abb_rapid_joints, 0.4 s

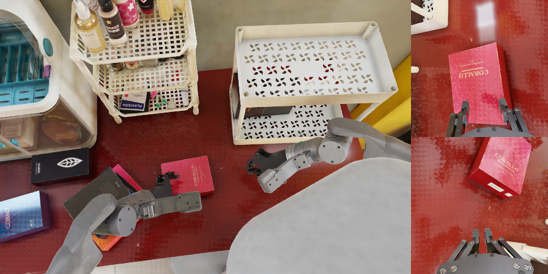R joints -13 62 -30 -120 -15 6 33, 275 -125 71, 29 60 -75, 88 14 45, 9. L joints -46 63 85 -118 0 16 -32, 318 82 84, 20 -56 -80, -86 29 -42, 47. Camera 124 89 882, 34 -17 -93, -44 -90 0
T_ROB_R: MoveAbsJ [-13.2,62.3,-30.1,-119.7,-15.2,6.1,33.0], vmax, fine, tool0;
T_ROB_R: g_MoveTo 9.2;
T_ROB_L: MoveAbsJ [-46.5,62.6,84.5,-118.1,-0.4,16.5,-32.0], vmax, fine, tool0;
T_ROB_L: g_MoveTo 47.3;

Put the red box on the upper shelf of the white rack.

T_ROB_R: MoveAbsJ [-22.9,55.5,-28.3,-124.0,-8.4,18.2,21.6], vmax, fine, tool0;
T_ROB_R: g_MoveTo 34.5;
T_ROB_L: MoveAbsJ [-55.3,55.8,83.2,-106.5,-2.9,5.6,-49.6], vmax, fine, tool0;
T_ROB_L: g_MoveTo 46.0;
